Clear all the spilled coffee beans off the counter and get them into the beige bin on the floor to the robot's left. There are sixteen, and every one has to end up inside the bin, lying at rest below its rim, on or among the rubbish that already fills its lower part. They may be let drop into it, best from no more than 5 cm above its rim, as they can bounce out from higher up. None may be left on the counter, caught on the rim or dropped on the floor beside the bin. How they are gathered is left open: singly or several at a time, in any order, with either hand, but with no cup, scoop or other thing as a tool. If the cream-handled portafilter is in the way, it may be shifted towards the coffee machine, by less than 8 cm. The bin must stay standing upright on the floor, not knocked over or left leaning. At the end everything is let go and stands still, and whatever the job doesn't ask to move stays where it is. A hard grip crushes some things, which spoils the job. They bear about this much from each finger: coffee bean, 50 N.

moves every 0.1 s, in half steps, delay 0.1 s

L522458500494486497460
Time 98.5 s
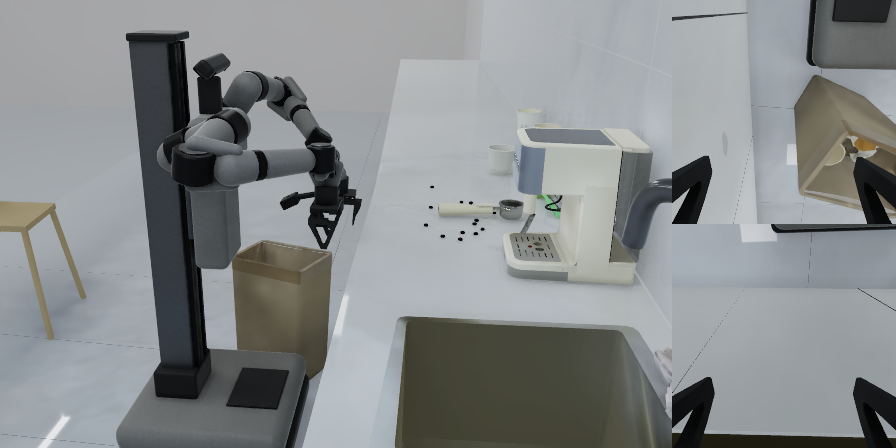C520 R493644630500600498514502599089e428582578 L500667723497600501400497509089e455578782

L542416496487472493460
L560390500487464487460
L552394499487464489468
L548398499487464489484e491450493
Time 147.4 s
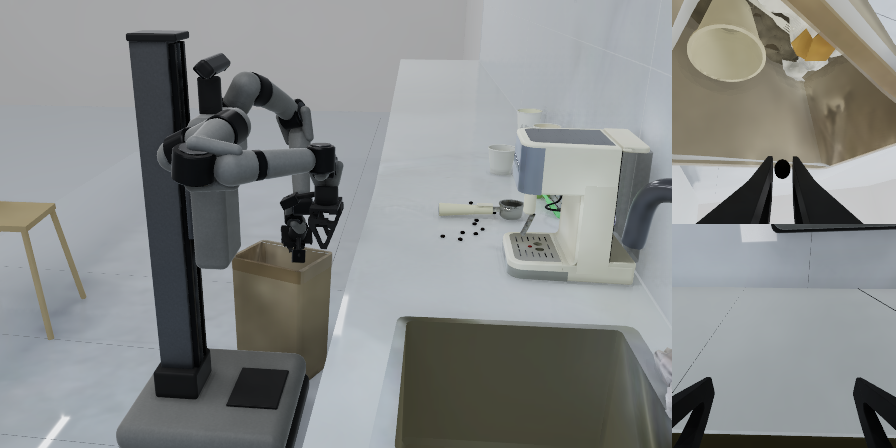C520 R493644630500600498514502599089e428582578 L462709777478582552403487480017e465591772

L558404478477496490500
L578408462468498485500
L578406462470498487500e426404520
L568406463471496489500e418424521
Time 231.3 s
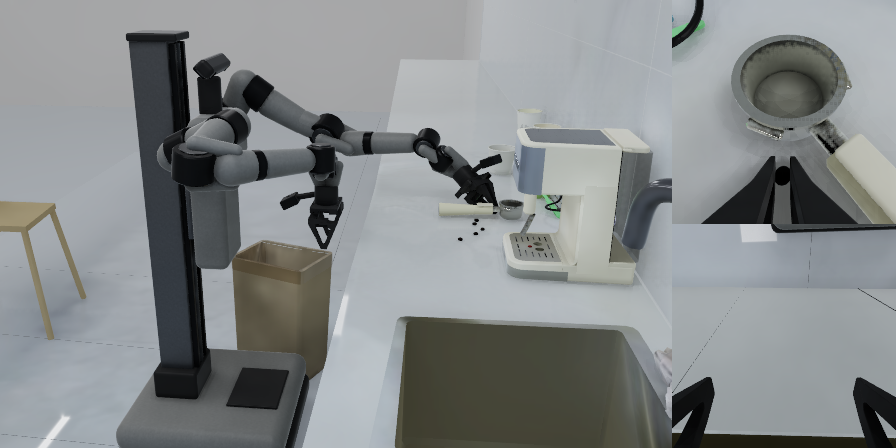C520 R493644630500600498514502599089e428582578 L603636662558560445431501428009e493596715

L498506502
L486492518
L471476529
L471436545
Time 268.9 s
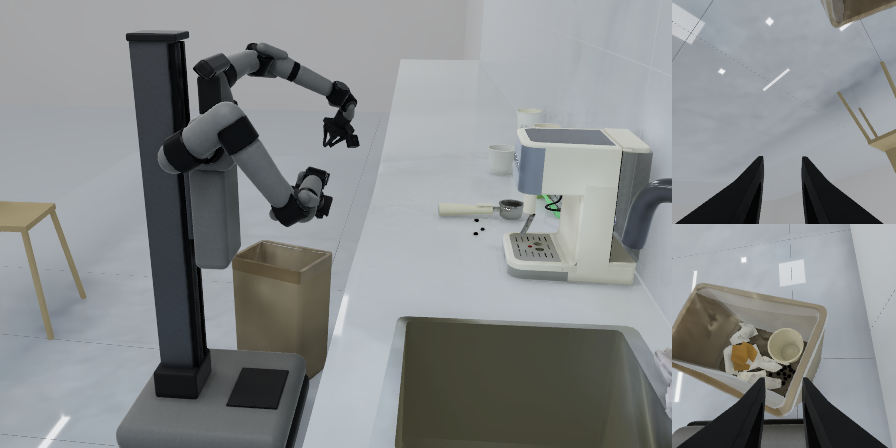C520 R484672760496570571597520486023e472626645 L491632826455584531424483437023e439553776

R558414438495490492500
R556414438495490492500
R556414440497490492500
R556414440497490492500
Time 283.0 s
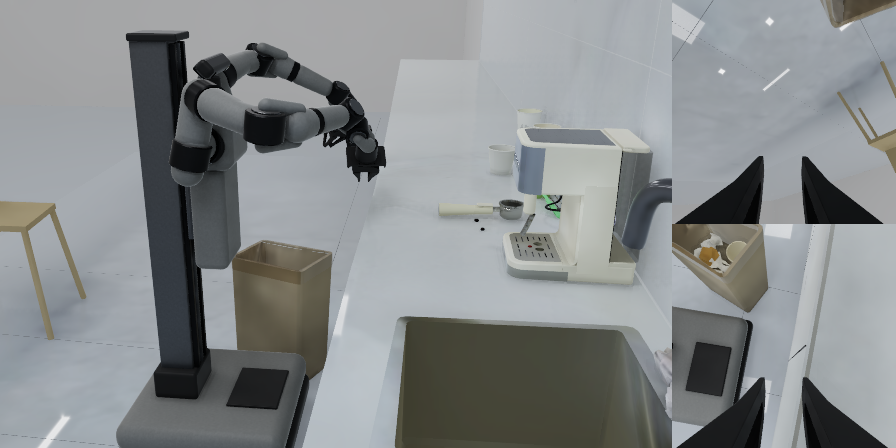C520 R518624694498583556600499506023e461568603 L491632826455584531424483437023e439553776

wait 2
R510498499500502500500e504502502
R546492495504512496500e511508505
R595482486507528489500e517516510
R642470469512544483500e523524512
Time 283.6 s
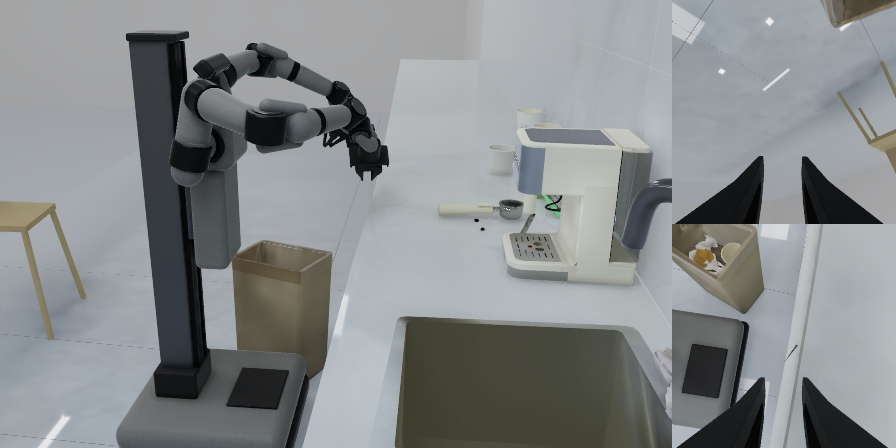C520 R524623694502582557600497501023e462569604 L491632826455584531424483437023e439553776

R666464452514554480500e528532515
R674470430516562484500e532538519
R675480407517570488500e535542523
R663496382517574494500e533546525
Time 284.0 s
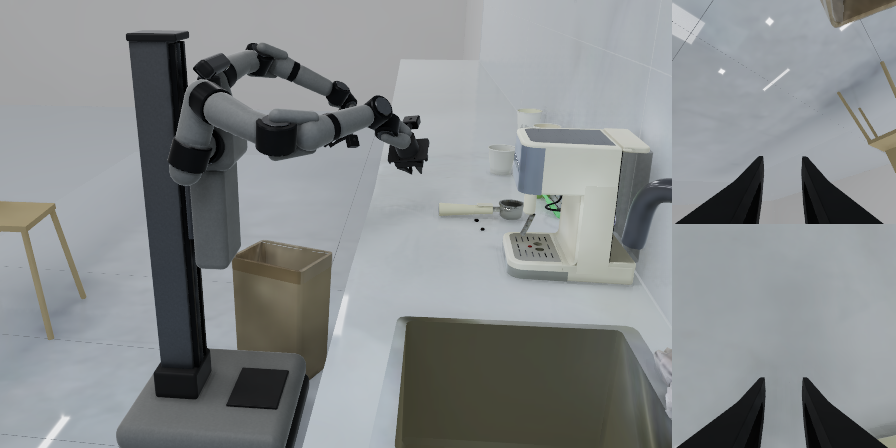C520 R558615682537574557591484462023e468574607 L491632826455584531424483437023e439553776

R639518369516574500500e531548527
R608542360515572506500e529546525
R576566365513568513500e525544524
R548578378514560517500e520540522
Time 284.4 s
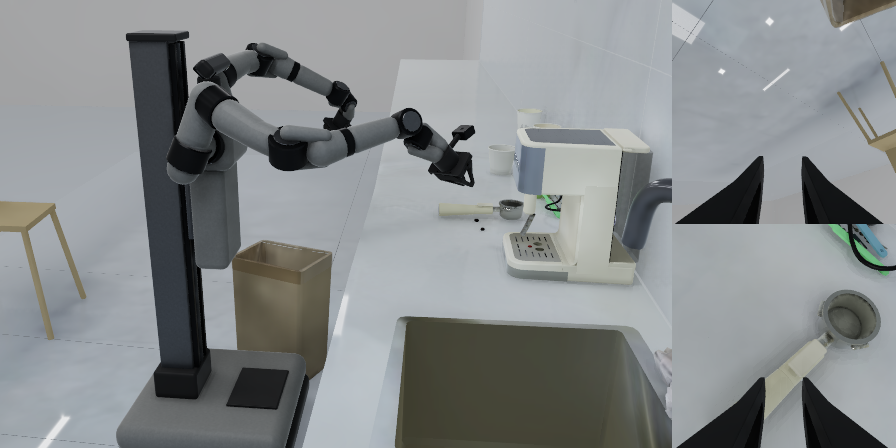C520 R585617654563568537560488421023e473583611 L491632826455584531424483437023e439553776

R524580401512548519500e516534520
R507570429508536517500e512526517
R500546462505522512500e507516511
R499520490503508506500e503506506
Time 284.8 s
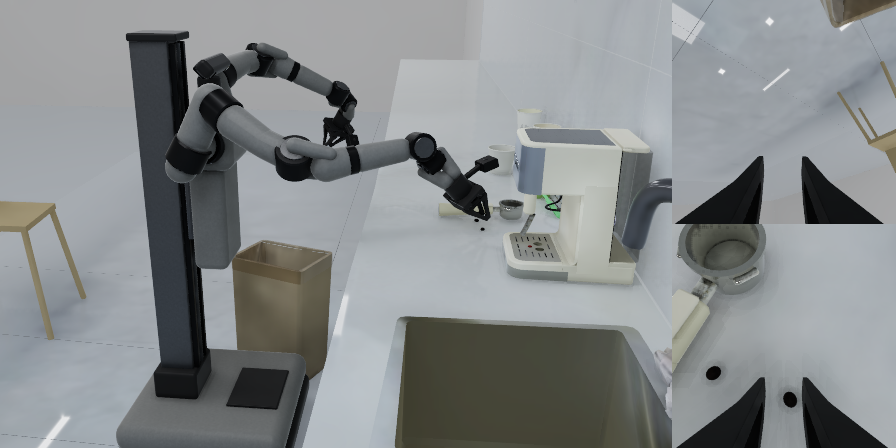C520 R590631634565573521533498406023e476588615 L491632826455584531424483437023e439553776

hold
hold
hold
hold
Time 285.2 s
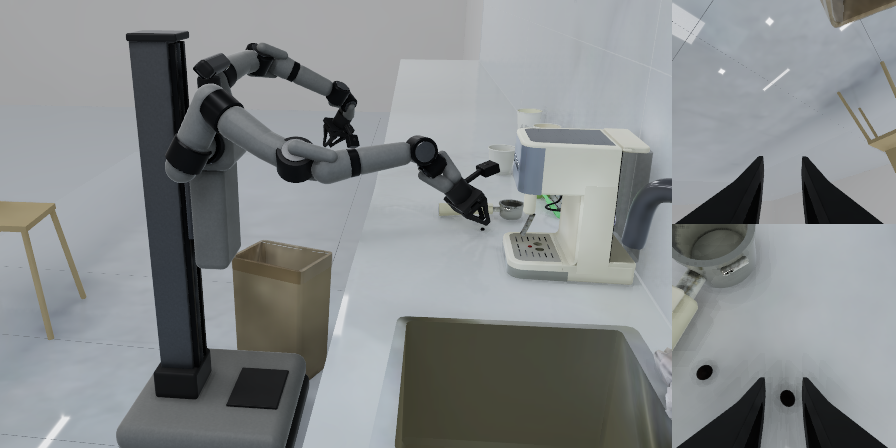C520 R590632634565573521531499405023e477589615 L491632826455584531424483437023e439553776

hold
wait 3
R498508498
R498514496
R500518498
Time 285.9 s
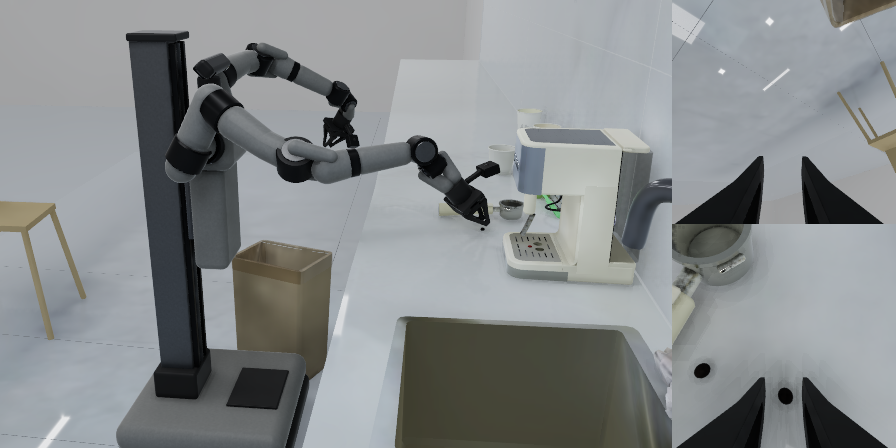C520 R590633634564574521531500405023e477589615 L491632826455584531424483437023e439553776

R500522498
R500518500
R500516498
R502510498500500498484
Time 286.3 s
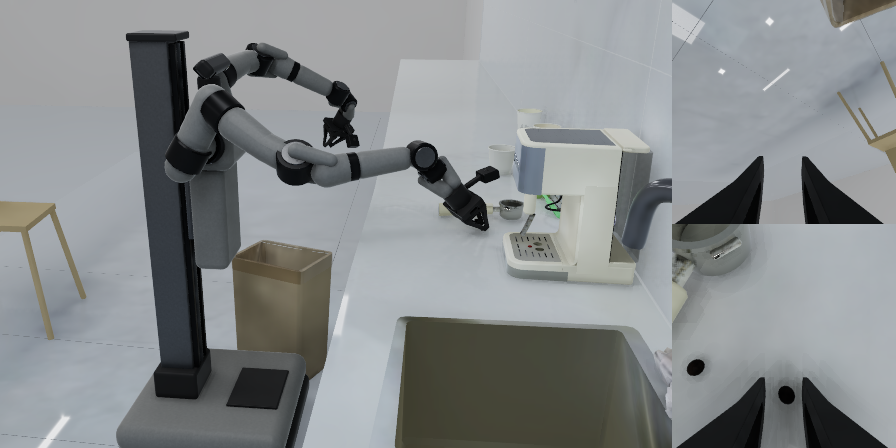C520 R590636634564574521531501405023e477591615 L491632826455584531424483437023e439553776

R502506498500500498484
R500506498500500498491
R500506500
R498508496
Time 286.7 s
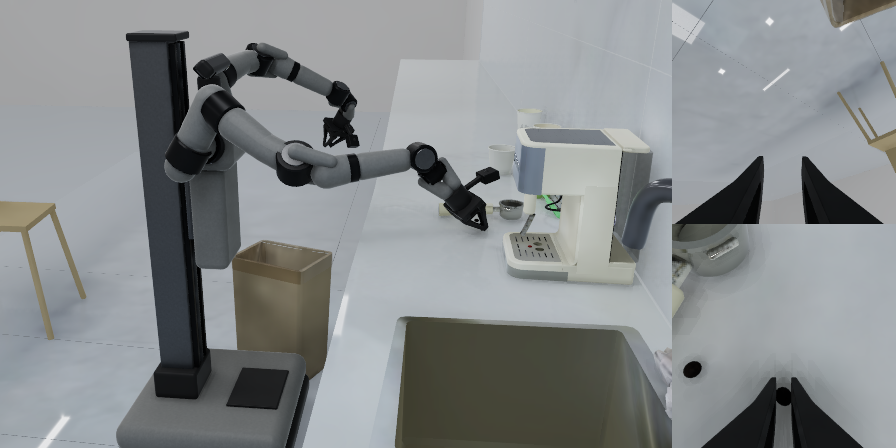C520 R590636634565573521530501405009e477591615 L491632826455584531424483437023e439553776

R498508496
R492476503
R487442507
R465414534
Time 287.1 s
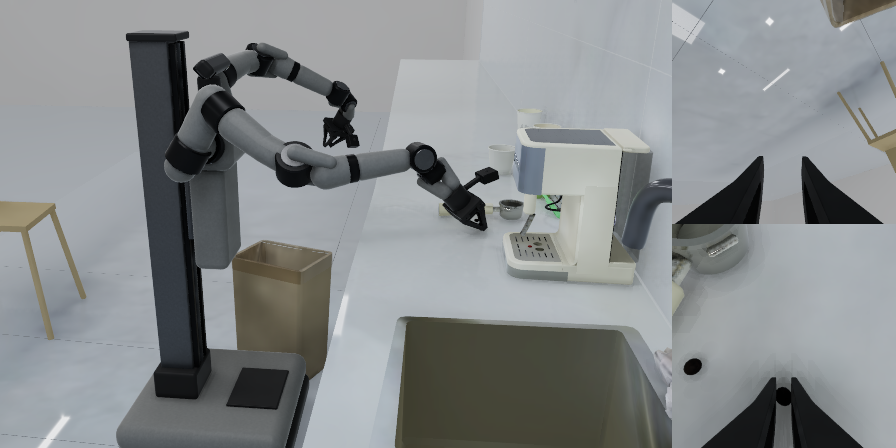C520 R589636634564574521530501405009e476591614 L491632826455584531424483437023e439553776

R450400558
R465434546
R489476511
R499502488
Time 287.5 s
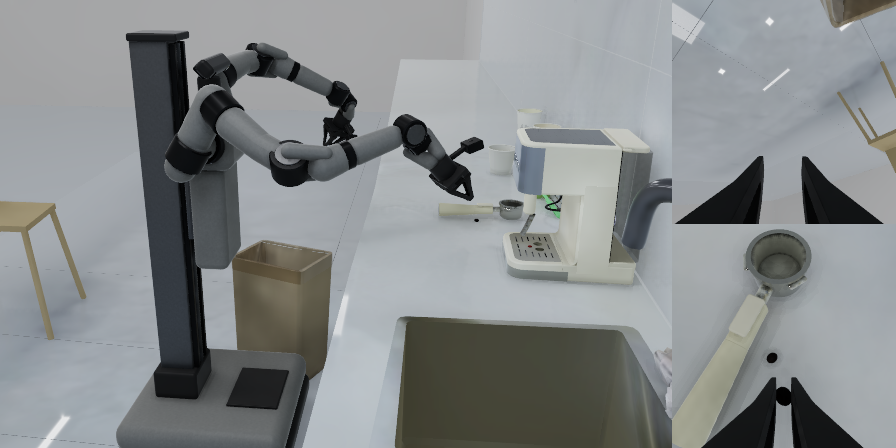C520 R582621643566572522532501405009e474590610 L491632826455584531424483437023e439553776

R499500492
R500496498
R500496498
R500496500
R500496500
R500496500
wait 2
R488502558500486502500e507498513
R443506705503450508500e523502544
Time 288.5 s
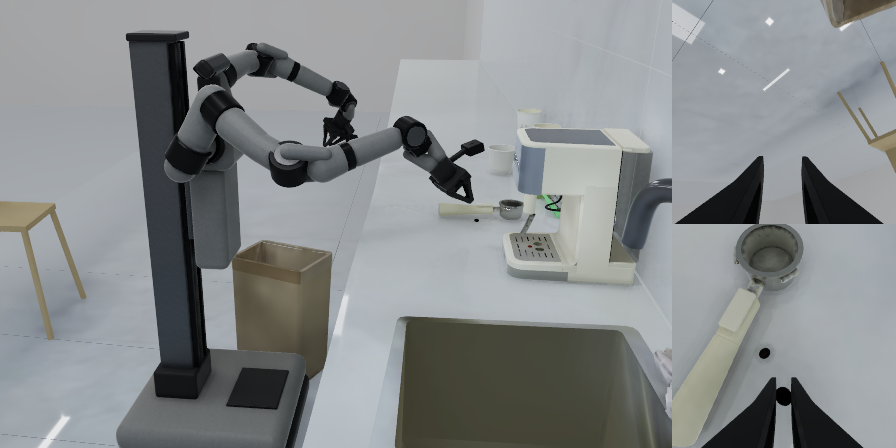C520 R582622642565573521531500405009e474590611 L491632826455584531424483437023e439553776

R356510875506406517500e539506582
R382490810509424511500e532502571
R311482807507414511500e529498581
R235498773497404514500e523494584
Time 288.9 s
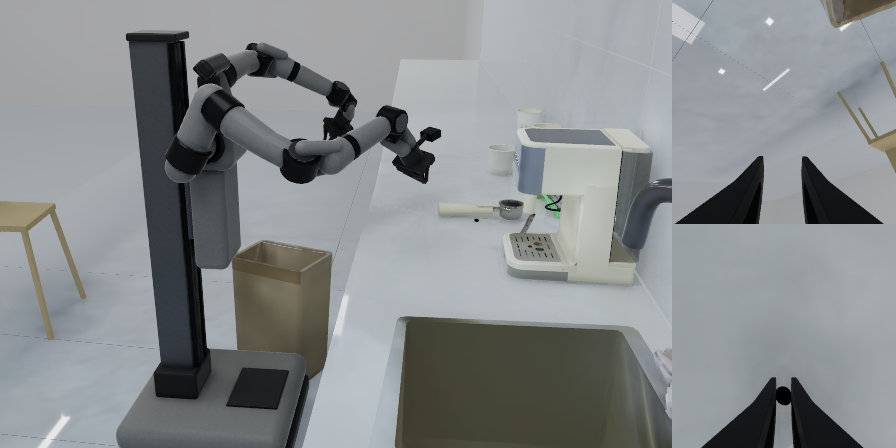C520 R559624697540577549572507430009e479591623 L491632826455584531424483437023e439553776

R272506721497420514500e517500571
R281488672501428512500e516498573
R363492577494458505500e506492542
R393506553494468505500e503496530
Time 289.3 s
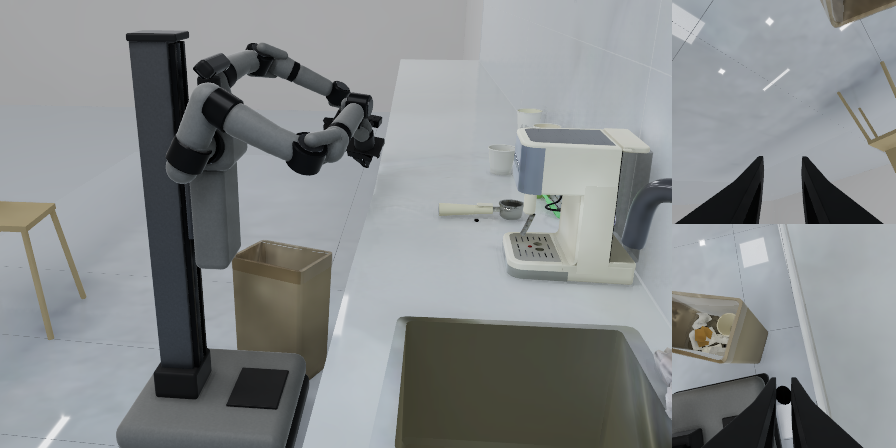C520 R518625733506581558595512472009e482590634 L491632826455584531424483437023e439553776

R457492529502486502500
R502494502
R504500498
hold
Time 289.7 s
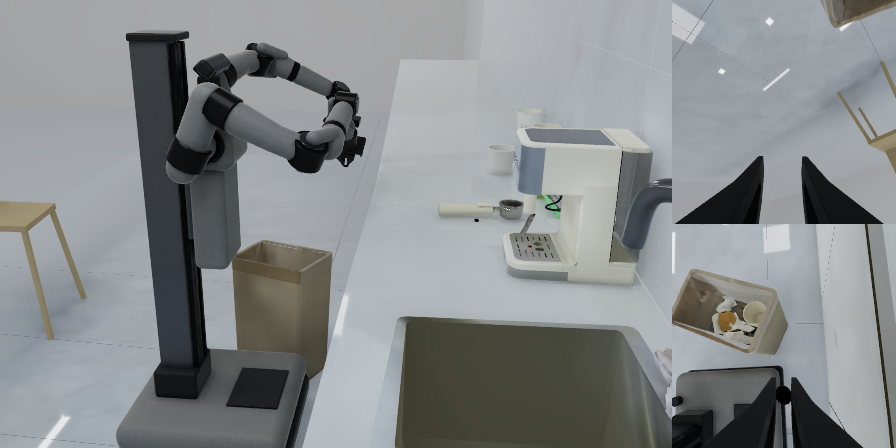C520 R507626739498582558598514483009e483590637 L491632826455584531424483437023e439553776

hold
hold
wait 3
R502510504502502502500e500508502
R506546515503506508500e499530510
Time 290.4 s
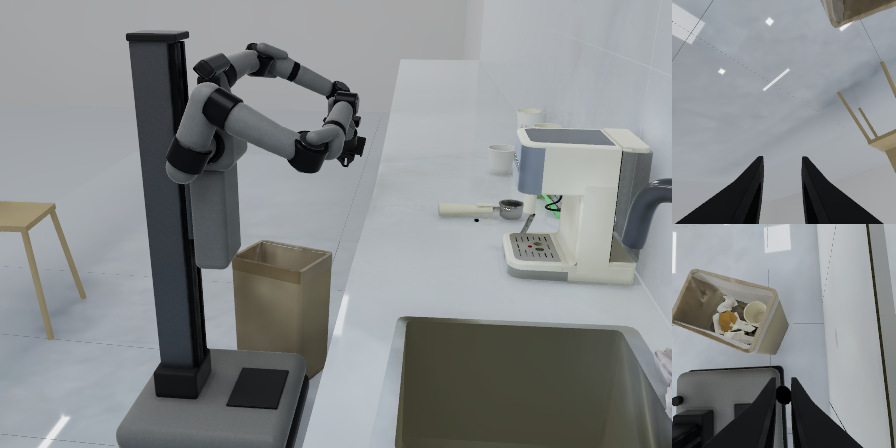C520 R507626739498582558598514484009e482591638 L491632826455584531424483437023e439553776

R507598531506510515500e498558522
R495654547506514521500e491586533
R472686561506514523500e482604544
R449702570506512519500e472612555
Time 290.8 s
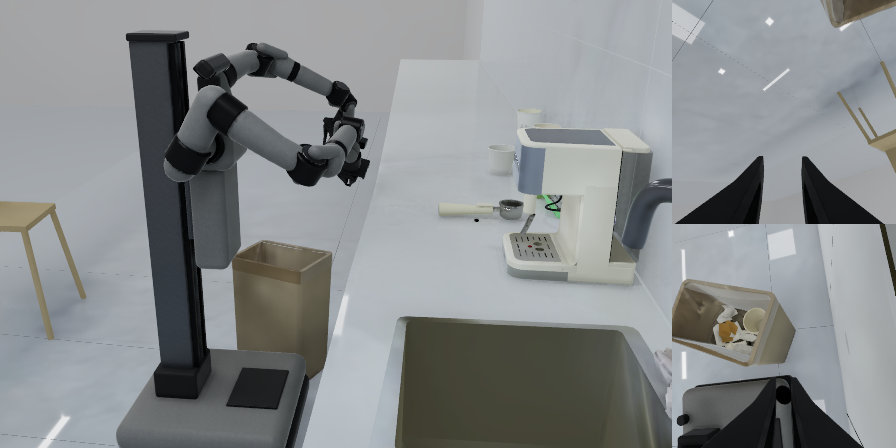C520 R509647745495579561594524476009e481602642 L491632826455584531424483437023e439553776

R420708577506510517500e458614563
R392698584507506513500e447608570
R372674588509502507500e439596573
R367640590512498501500e433580573
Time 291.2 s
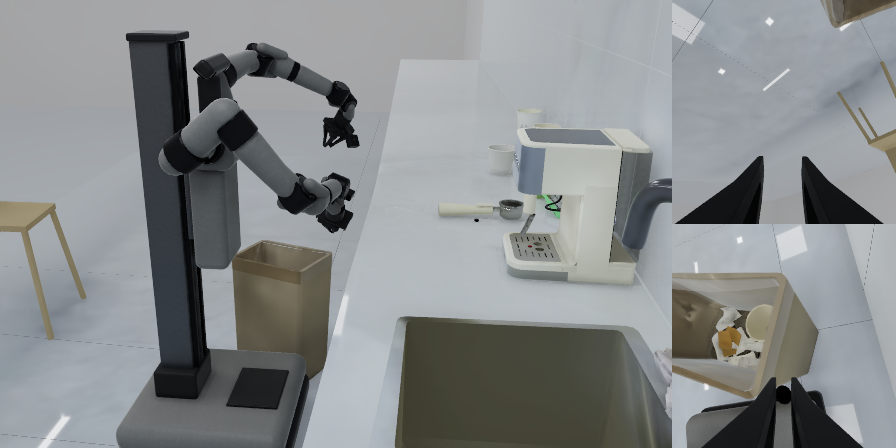C520 R493689758492577563590533471009e473622653 L491632826455584531424483437023e439553776

R372602588514498497500e433564571
R386570582514496495500e438548565
R407540572513496493500e448532556
R434518559513498493500e460520542
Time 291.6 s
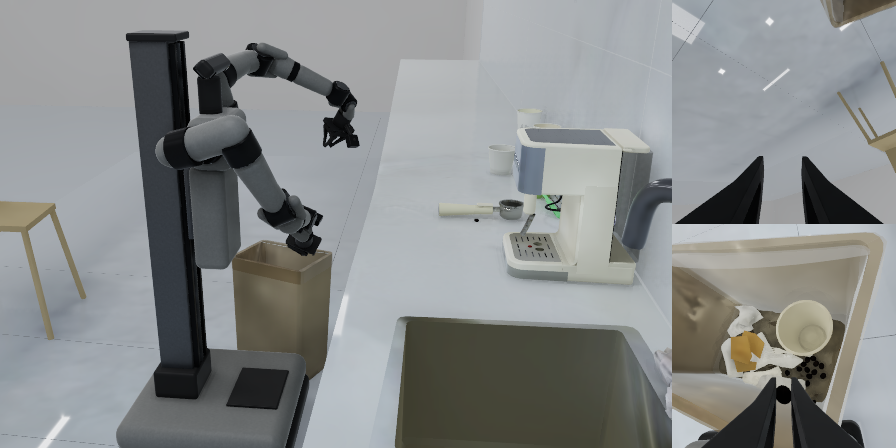C520 R470711772492573568592532476009e461635665 L491632826455584531424483437023e439553776

R462504540510500495500e475510527
R486498520e489504513
R497496508
R503496506
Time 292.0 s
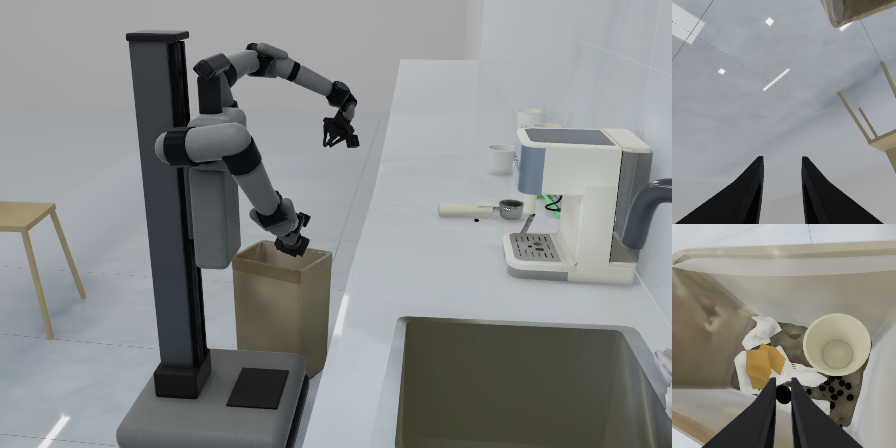C520 R462713778493570571592532479009e457637670 L491632826455584531424483437023e439553776

R502496504
R502496504
R500498504
R498498504
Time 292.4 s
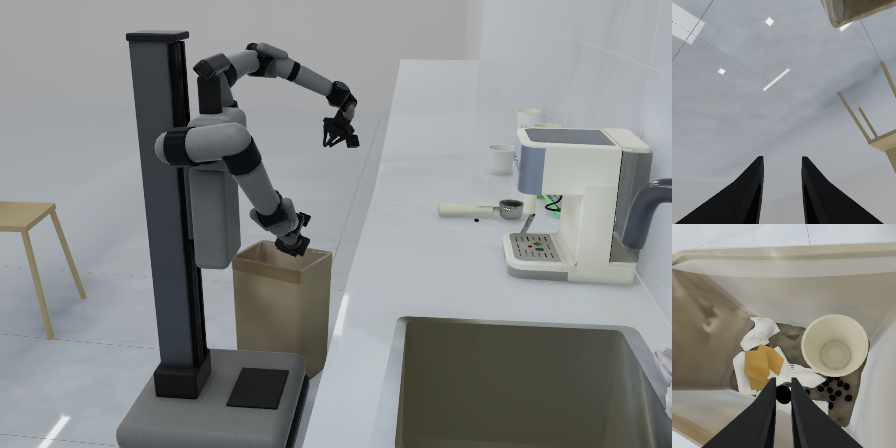C520 R463713778493570571593531478009e457637670 L491632826455584531424483437023e439553776

hold
hold
hold
R500462498500500500516
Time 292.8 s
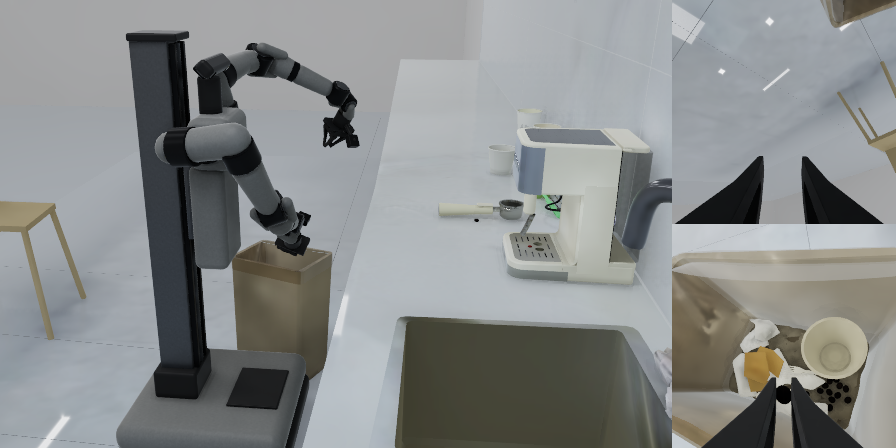C520 R463713778494570571593531478009e457637670 L491632826455584531424483437023e439553776

R500422498498500500516
R520398482498494498513
R550404461497492492500
R566420439493492489500
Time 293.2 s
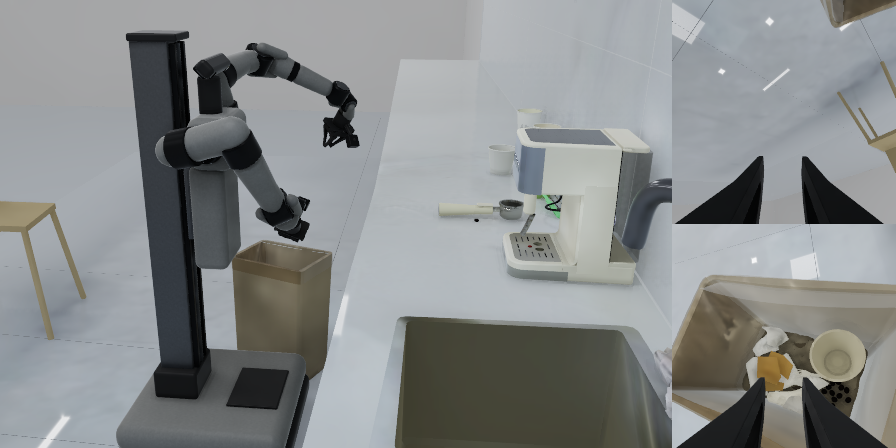C520 R464697778493569572594529481023e462633665 L491632826455584531424483437023e439553776

R561430431489490491500
R560420437491490491500e543454445
R560412443493490491500e537452448
R554414442493488493500
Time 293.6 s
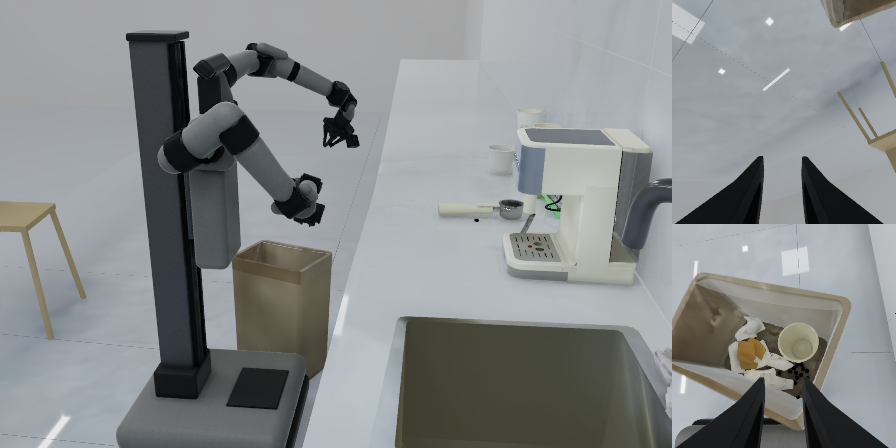C520 R477681766494573568597521485024e472624654 L491632826455584531424483437023e439553776

R556420440491488491500
R558414442491490491500
R552412444493490493500
R554412444493488493500
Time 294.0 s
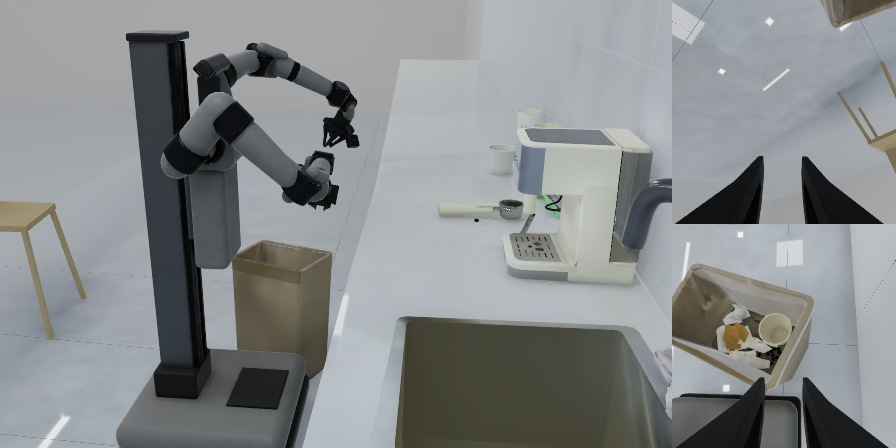C520 R488664756495577564599514491024e478611646 L491632826455584531424483437023e439553776

R554414442491488493500
R556412442491490491500
R554410442493490491500
R554412442493490491500
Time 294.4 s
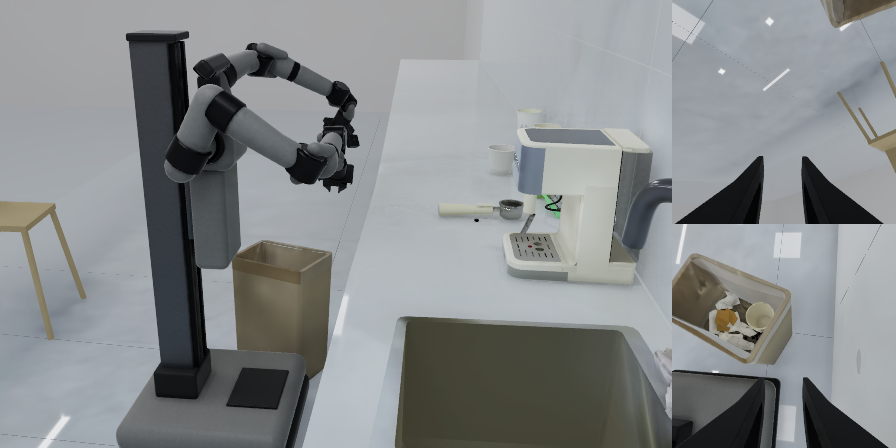C520 R499646746494579561600509498024e481596638 L491632826455584531424483437023e439553776

R560412439493490489500
R558410442493490489500
R556408444493490489500
R533442468495494492500
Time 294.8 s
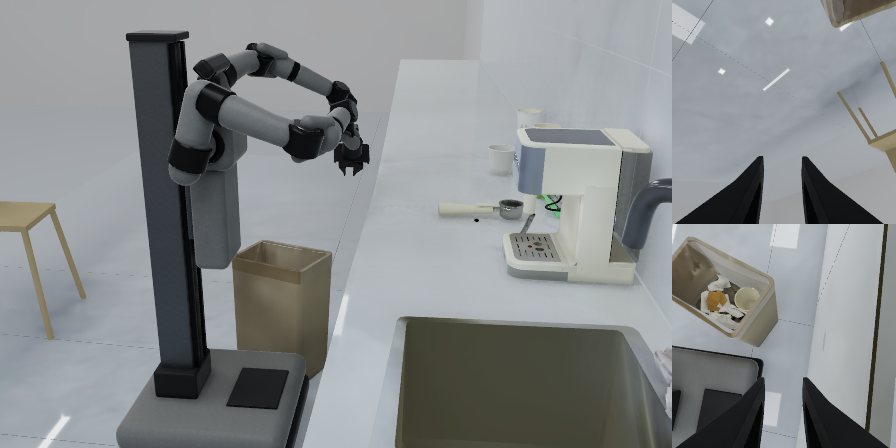C520 R510630735495582557600503505024e480581631 L491632826455584531424483437023e439553776

R513476487
hold
R496502498
hold
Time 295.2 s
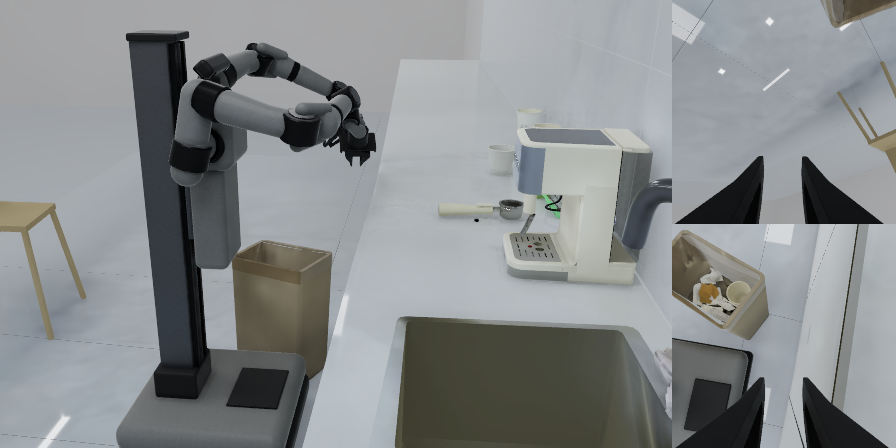C520 R514623732497583556600499506024e479574630 L491632826455584531424483437023e439553776

hold
hold
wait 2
R527492493504508498500e500506496
R605476469515532492500e500518484
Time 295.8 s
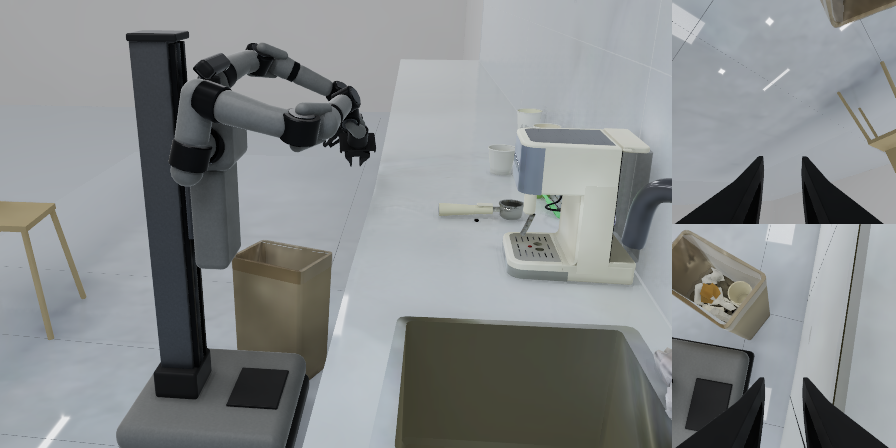C520 R514623732497583556600500506024e479575629 L491632826455584531424483437023e439553776

R707462418525566487500e501534468
R782468334529596487500e497548452
R679494369517564494500e496534464
R665520324514568499500e494540462
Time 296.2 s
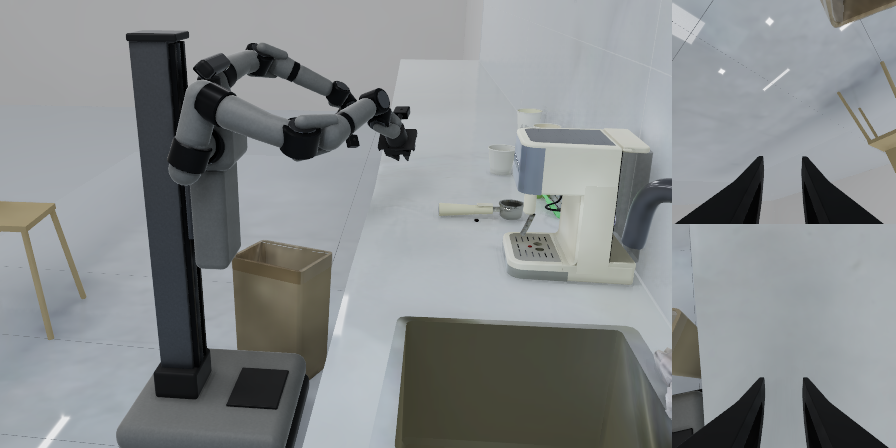C520 R553616713530572562592493462024e479580624 L491632826455584531424483437023e439553776

R677532266518586496500e492550463
R639524307514568497500e493536469
R593570277505566508500e488534465
R564568306507560507500e492536477
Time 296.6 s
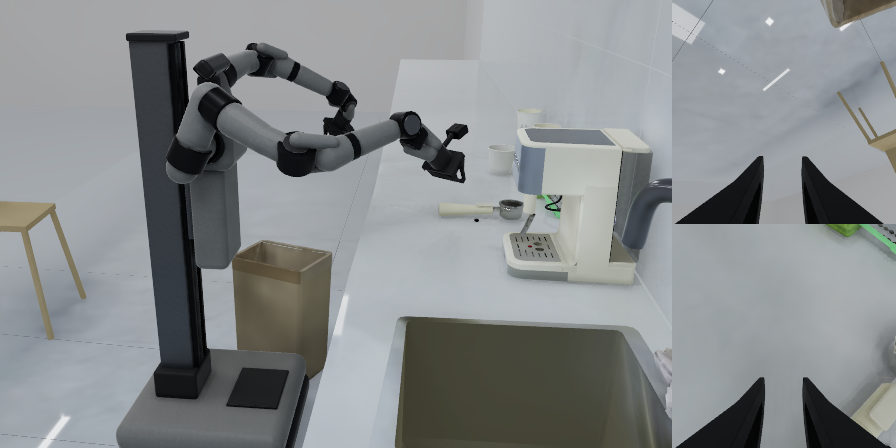C520 R582621673559566546564496423024e477587617 L491632826455584531424483437023e439553776

R552550324505554506500e492528481
R518532402500526504500e494514485
R500514484
R500500516
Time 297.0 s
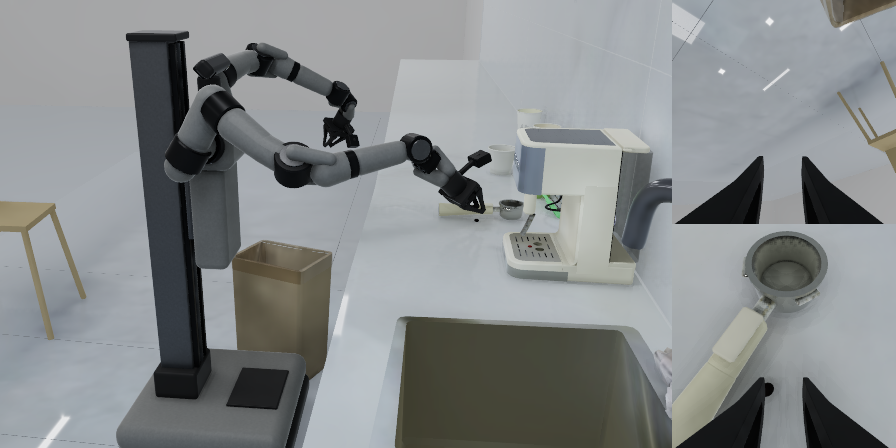C520 R589629646567568530540501409024e476592613 L491632826455584531424483437023e439553776

R499498512
R501498508
R501498506
hold
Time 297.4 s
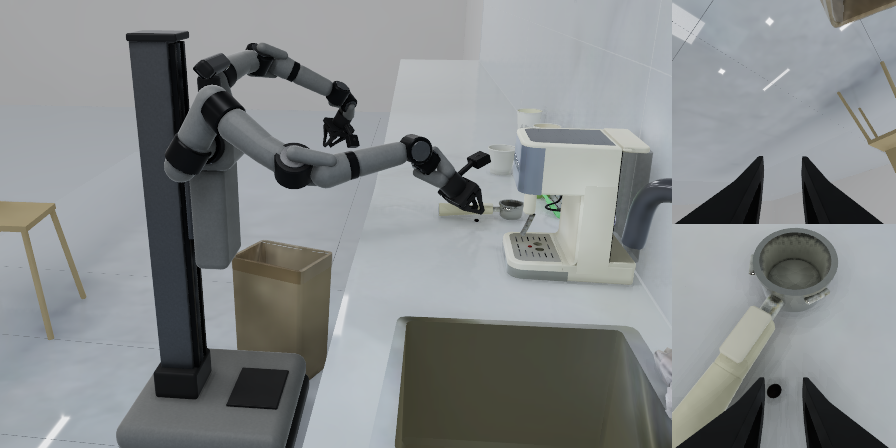C520 R589630647567568531541501409024e476592614 L491632826455584531424483437023e439553776

hold
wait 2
R500510502
R500522502
R500530504
